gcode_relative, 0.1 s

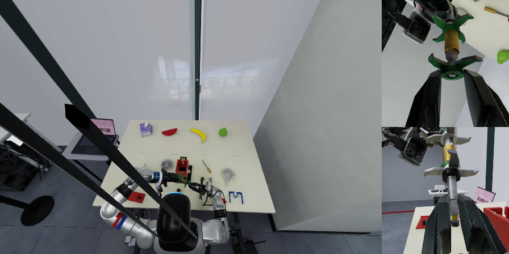R 225 -37 175, 18 90 40, 98 -21 3, 9. L 234 31 261, 19 -85 -50, 81 42 -41, 22. Camera -76 -66 1005, 67 3 -74, 1 -100 -3

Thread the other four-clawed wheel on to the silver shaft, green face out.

T1 G91 G1 X0.0 Y0.0 Z0.0 A0.0 B0.0 C-0.2 S0.0
T2 G91 G1 X-0.1 Y-1.1 Z-1.7 A0.1 B-0.3 C-0.2 S20.3
